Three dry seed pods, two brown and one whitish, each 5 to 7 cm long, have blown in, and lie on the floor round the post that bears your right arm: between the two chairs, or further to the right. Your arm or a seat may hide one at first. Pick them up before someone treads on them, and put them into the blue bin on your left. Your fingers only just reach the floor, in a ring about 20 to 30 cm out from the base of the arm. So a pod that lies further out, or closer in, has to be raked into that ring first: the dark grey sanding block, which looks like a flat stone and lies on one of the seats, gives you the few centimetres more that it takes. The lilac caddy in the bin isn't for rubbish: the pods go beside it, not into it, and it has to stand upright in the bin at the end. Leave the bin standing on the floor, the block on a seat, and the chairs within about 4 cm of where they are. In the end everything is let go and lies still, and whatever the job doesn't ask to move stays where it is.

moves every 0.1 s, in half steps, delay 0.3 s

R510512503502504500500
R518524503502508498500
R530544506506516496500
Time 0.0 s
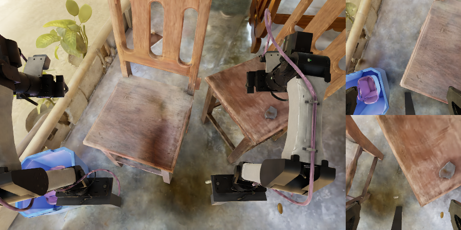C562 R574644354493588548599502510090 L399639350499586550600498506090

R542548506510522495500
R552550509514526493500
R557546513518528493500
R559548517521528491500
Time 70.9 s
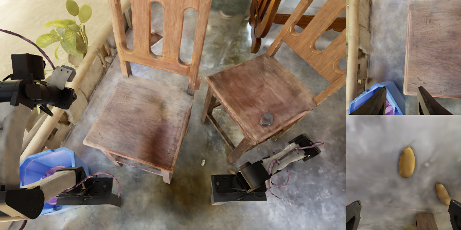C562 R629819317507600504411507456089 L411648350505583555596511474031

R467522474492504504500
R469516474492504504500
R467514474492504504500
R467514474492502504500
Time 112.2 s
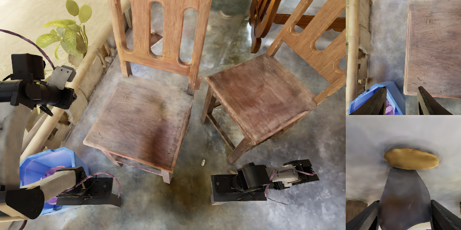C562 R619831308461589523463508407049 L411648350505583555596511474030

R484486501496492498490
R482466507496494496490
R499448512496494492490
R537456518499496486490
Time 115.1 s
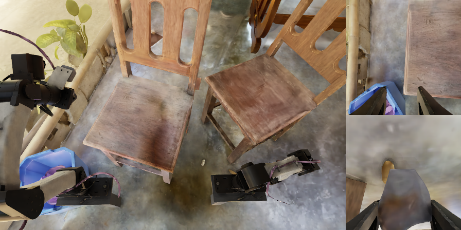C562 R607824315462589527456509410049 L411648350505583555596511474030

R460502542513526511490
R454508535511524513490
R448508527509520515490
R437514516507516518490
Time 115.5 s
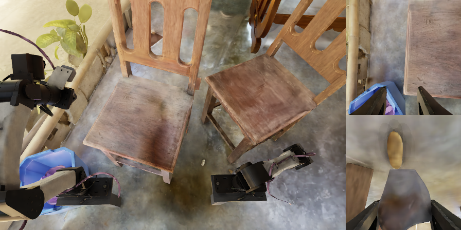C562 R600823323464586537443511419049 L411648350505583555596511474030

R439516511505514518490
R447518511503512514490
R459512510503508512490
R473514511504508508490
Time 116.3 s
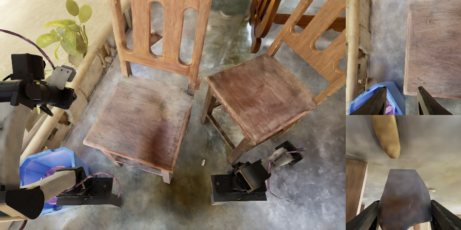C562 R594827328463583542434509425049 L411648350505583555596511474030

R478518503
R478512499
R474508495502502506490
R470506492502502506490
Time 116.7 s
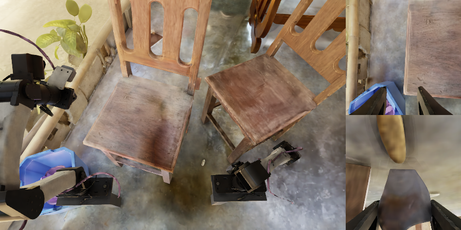C562 R594828330463583542434509425049 L411648350505583555596511474030

R470506490502502506490
R470506490502502506490
R472504492502502506490
R480502497
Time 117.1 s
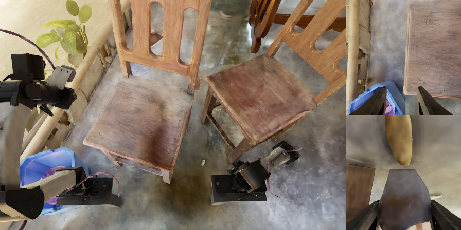C562 R595829330464583542434509426049 L411648350505583555596511474030

R494498502
R502498504
R504498504
hold
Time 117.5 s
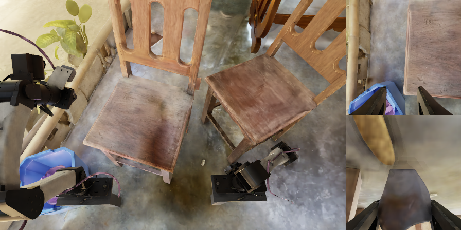C562 R591830329462582542433507426049 L411648350505583555596511474030

hold
hold
hold
hold
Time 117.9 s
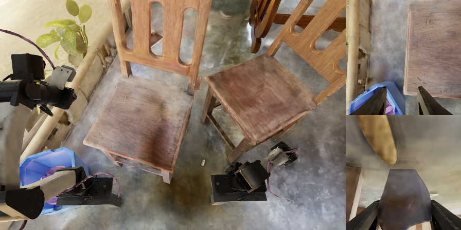C562 R591830329462582543433508426049 L411648350505583555596511474030

R508504500498498500490
R512506501
R516508497496498500490
R513510491494498500490
R507508482492494502490
R505508474492488502490
R508508468492484500490
R508508464494482500490
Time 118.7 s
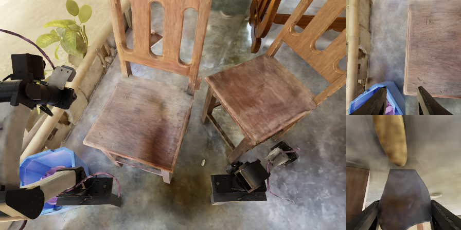C562 R593830331462582543433508426049 L411648350505583555596511474030

R502508468494484500490
R500506468494484500490
R496506466492482502490
R496506468492484502490
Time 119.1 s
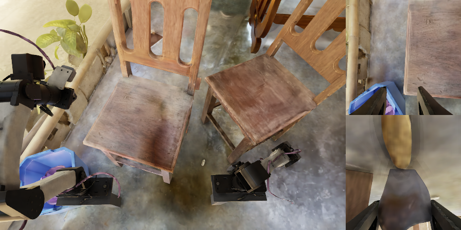C562 R596831329461582541438509422049 L411648350505583555596511474030

R502506470494484500490
R504506470494484498490
R504506472496486498490
R499506474494490500490
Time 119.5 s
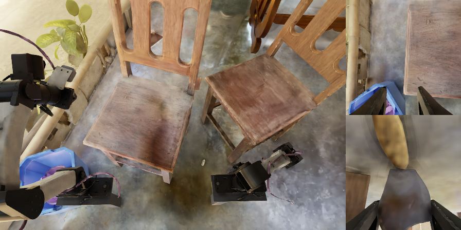C562 R597831328459583538442508419049 L411648350505583555596511474030

R495506478494492502490
R493506480494494502490
R491506479494496502490
R493506482494496502490
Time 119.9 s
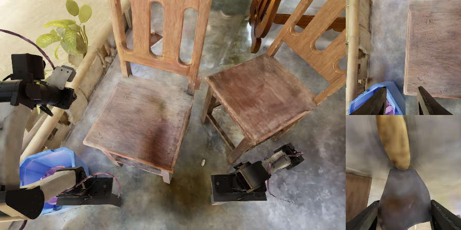C562 R598831326458583536446509417049 L411648350505583555596511474030

R493504484
R495502490
R498500494
hold
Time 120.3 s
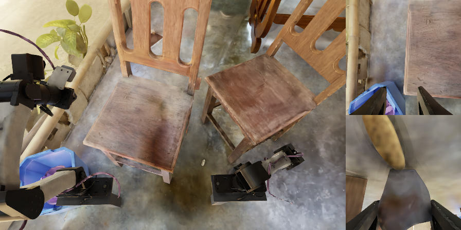C562 R597831325457584534447508416049 L411648350505583555596511474030

hold
hold
hold
hold
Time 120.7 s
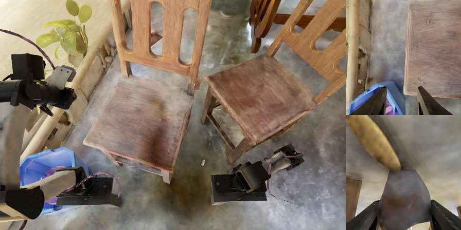C562 R597831324456584533448506415049 L411648350505583555596511474030

R506500498500492498490
R512500495498486498490
R518500493496478498490
R519498491496476498490
R509498488496480500490
R507498490498480498490
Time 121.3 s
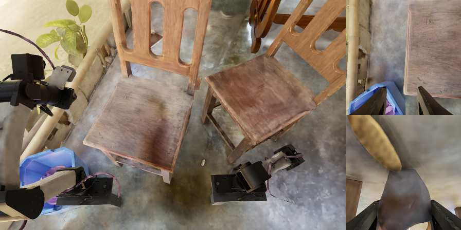C562 R598831324456584531451506413049 L411648350505583555596511474030

R506498494498482498490
R510500497498482498490
R512500499500484498490
R506500498500488498490
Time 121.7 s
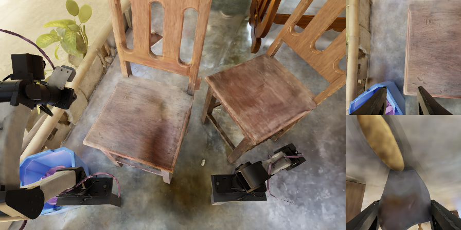C562 R601832323455585526459506409049 L411648350505583555596511474030

R496500498500492500490
R492500498
R492500496
R492500498
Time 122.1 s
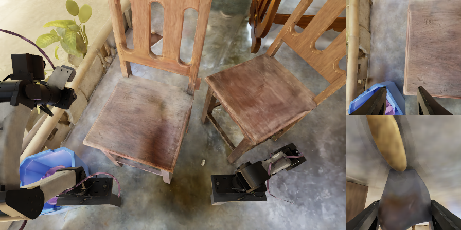C562 R603832323455586524465507407049 L411648350505583555596511474030

R494500498
hold
hold
hold
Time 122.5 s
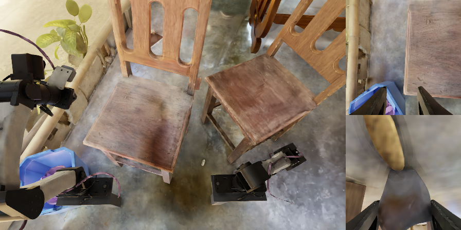C562 R603832322454586523466507406049 L411648350505583555596511474030

R502500500498496500490
R510498501498492498490
R516498501496488496490
R522500503496486496490
R526500505498486494490
R530500508500486492490
R520500505500490494490
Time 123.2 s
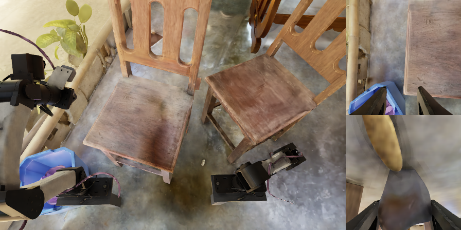C562 R603832322454586519470505405049 L411648350505583555596511474030

R514500505500494496490
R512500507
R512500507
R502492508502498500490
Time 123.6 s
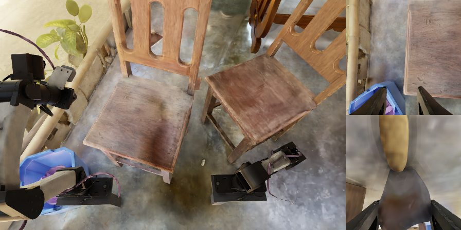C562 R605832323454587517475506403049 L411648350505583555596511474030

R491486512
R487468509
R493450512500498494490
R530440506501496476490
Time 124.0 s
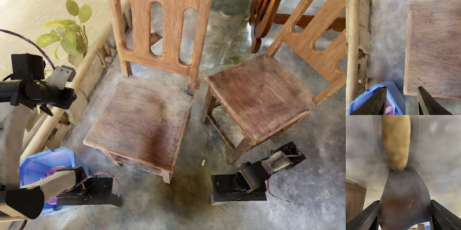C562 R605832323454587517476506403049 L411648350505583555596511474030

R574442506504492456490
R604454500503488440490
R615464492502484432490
R611468482498482430490
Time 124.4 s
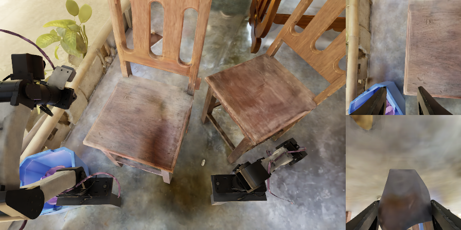C562 R595824318450586512479501402049 L411648350505583555596511474030

R606468472496482430490
R595478485499488444490
R588490503502494458490
R583496519506498468490
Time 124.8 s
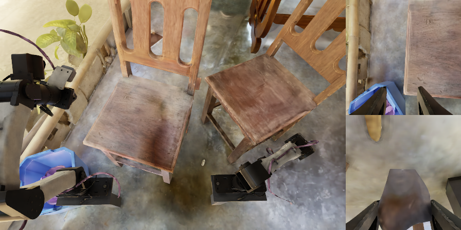C562 R601817314470595506489502401049 L411648350505583555596511474030

R571494522505500476490
R561492519505502480490
R557492519505502482490
R549492517505502484490
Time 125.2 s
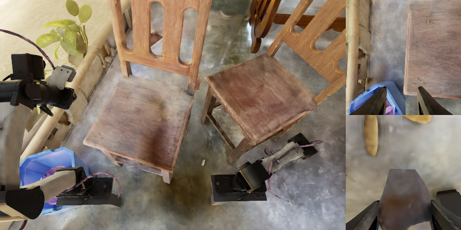C562 R605816311482598503494502400049 L411648350505583555596511474030

R531494512505502490490
R512498505
hold
R492502496
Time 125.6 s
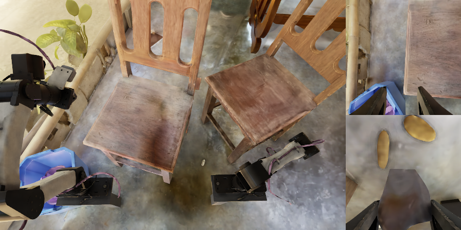C562 R612815313490599505494504400049 L411648350505583555596511474030

R492502496
R492502498
R492502498
R492500498
R492500498
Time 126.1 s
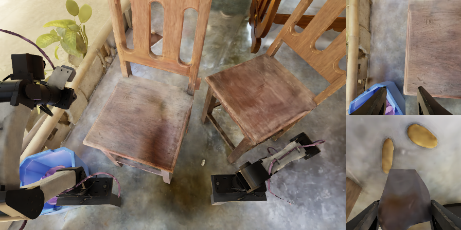C562 R614815313491599506493505400049 L411648350505583555596511474030

R492500498
R492500498
R492502498
R492500498
R492500498
R492500498
R494502500
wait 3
R504486502502498496490
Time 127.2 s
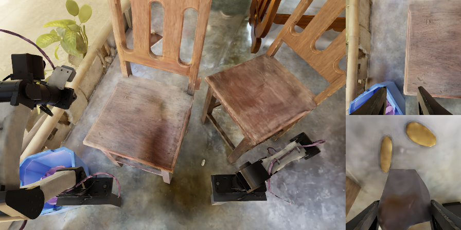C562 R613814313491599505493505400049 L411648350505583555596511474030

R510468505502496494490
R518440507505494488490
R541416518509492480490
R561390527512488473490
R567376528514486471490
R559364521512484473490
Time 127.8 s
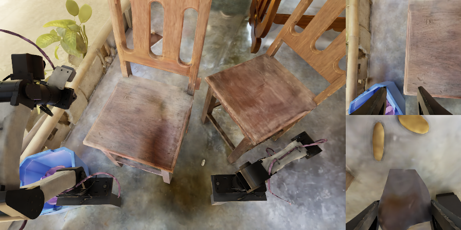C562 R608810311488599504494503400049 L411648350505583555596511474030

R549360517510482472490
R543358512507482474490
R540358508505482476490
R538360506503482478490
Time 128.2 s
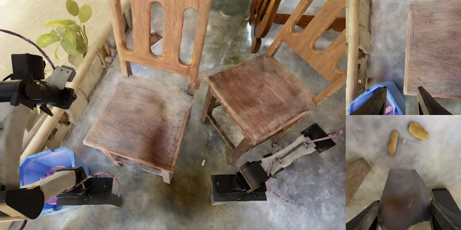C562 R612789313496600509501509400049 L411648350505583555596511474030

R532360502503482480490
R526362497501482480490
R520362495499484482490
R524362499501482478490
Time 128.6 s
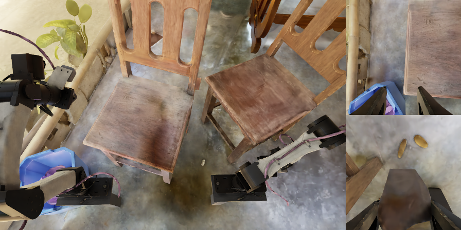C562 R616766314505599513511512401049 L411648350505583555596511474030

R530362506502480472490
R531370516506478466490
R529378522506478462490
R524394529508476460490
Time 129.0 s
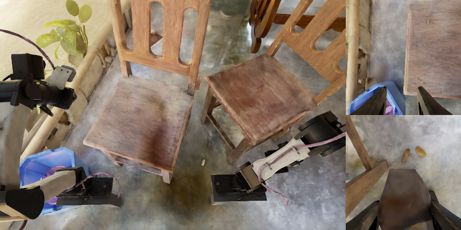C562 R619743315515597517521514403049 L411648350505583555596511474030

R524402537508474458490
R522410543512474457490
R525412548515476453490
R523416553519476451490
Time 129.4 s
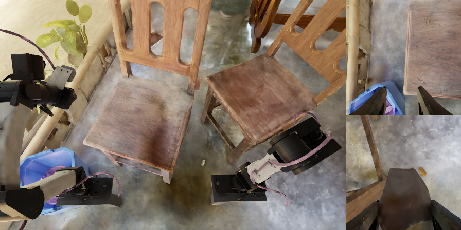C562 R623722319533590527536514408049 L411648350505583555596511474030

R525416559521476447490
R526416566525478443490
R528414570529478442490
R526410572533478442490
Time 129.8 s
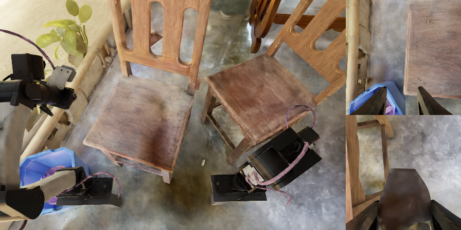C562 R622714324542583536548513413049 L411648350505583555596511474030

R526406574535480440490
R522398575540480438490
R520394577544480436490
R509406581541478442490
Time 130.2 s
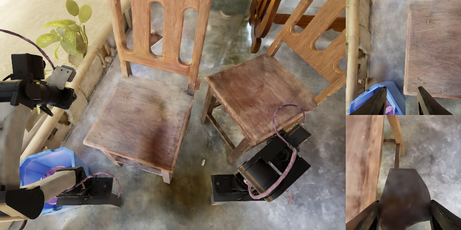C562 R621709331551570549561510422049 L411648350505583555596511474030

R499418586537474448490
R487442587528472458490
R483454585524472465490
R483458585522474467490
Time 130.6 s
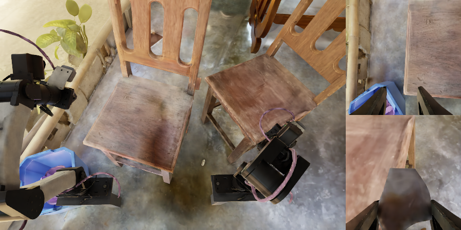C562 R618705339555554564573507432049 L411648350505583555596511474030

R483460585522474469490
R492464576524480471490
R500464566526486473490
R513462559529492476490
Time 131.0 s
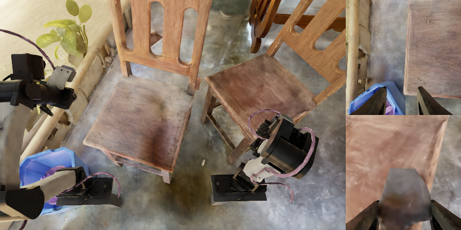C562 R611709349546551572584502445049 L411648350505583555596511474030

R517460555531496476490
R519450547531498478490
R516458537523498481490
R512464529519500487490
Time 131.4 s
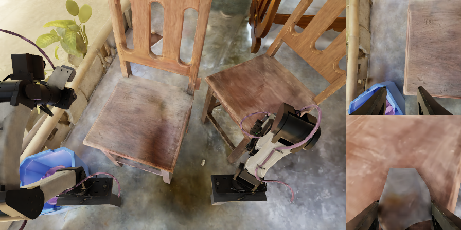C562 R608716354541550576588499453049 L411648350505583555596511474030

R511470525517500489490
R511476523515500491490
R509480521512500493490
R507486518508500494490
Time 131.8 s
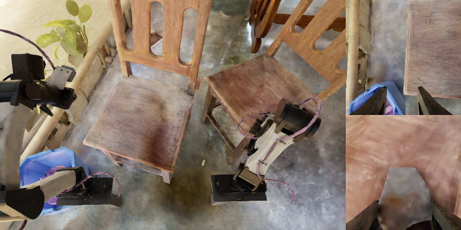C562 R608716355542548578589498454049 L411648350505583555596511474030

R505492516506500494490
R505494514506500496490
R505494514506500496490
R505494514
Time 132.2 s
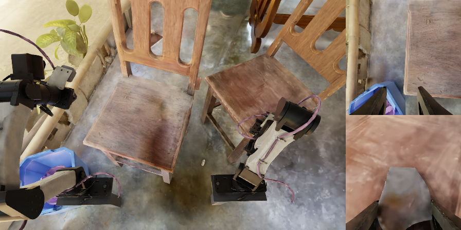C562 R608716355542546578589497454049 L411648350505583555596511474030

R503494514
R503494512
R503494512
R503494512
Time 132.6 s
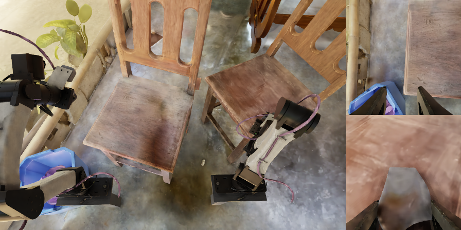C562 R608716356542545578589497454049 L411648350505583555596511474030

R503494512
R503494510
R503494510
R503494510504500498524
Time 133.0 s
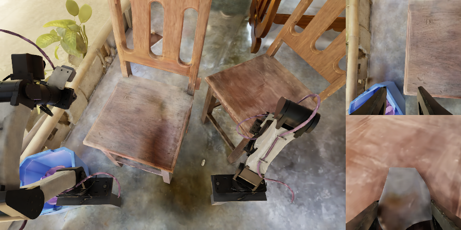C562 R608716356543545579589497454049 L411648350505583555596511474030

R502494508504500498524
R502494506502500498522
R502490504
R502490502
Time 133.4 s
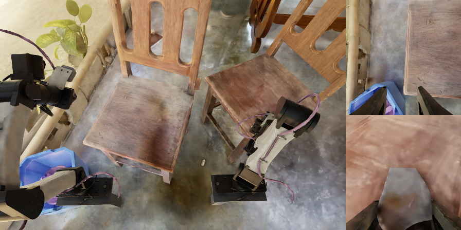C562 R609717357542545579589497454060 L411648350505583555596511474030

R502490502
R502490502
R500474500
R498458498
R501434486500502500500
R500434472494504504500
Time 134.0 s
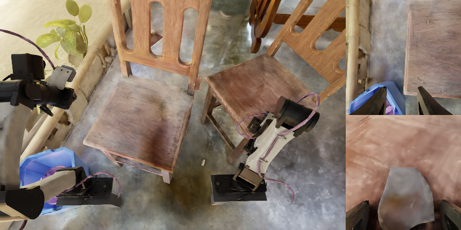C562 R608717357542545579589497454072 L411648350505583555596511474030

R509460444479512509500
R516500421465518516500
R528542399450524525500
R532552396444524527500
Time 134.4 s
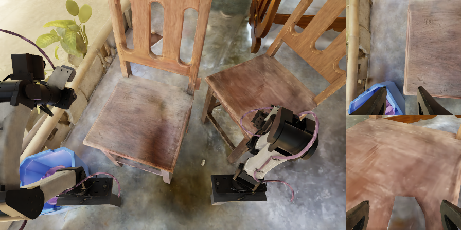C562 R609697358545534582588496453072 L411648350505583555596511474030

R530556398444524529500
R526558399446522531500
R519568405448518533500
R517572411452516533500
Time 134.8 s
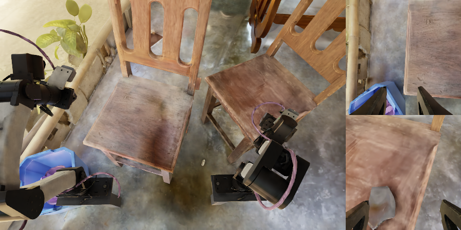C562 R615698346551549570582495443072 L411648350505583555596511474030

R514578425458512532500
R514582437462510532500
R513580449468506528500
R516574457475506525500
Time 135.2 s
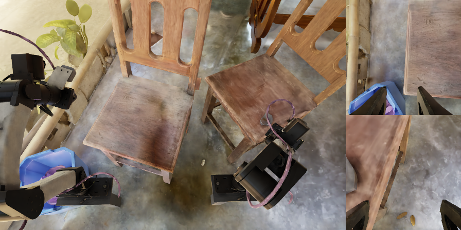C562 R620706333550571549576492435072 L411648350505583555596511474030

R518572463479504521500
R520572467481504519500
R524572473485502515500
R525572475487500513500
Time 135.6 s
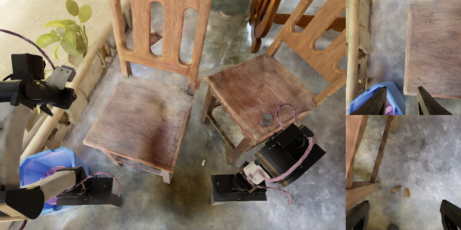C562 R621720324538587532573493432072 L411648350505583555596511474030

R523574477489498511500
R521576479491498510500
R517578481491496510500
R515580483494496508500
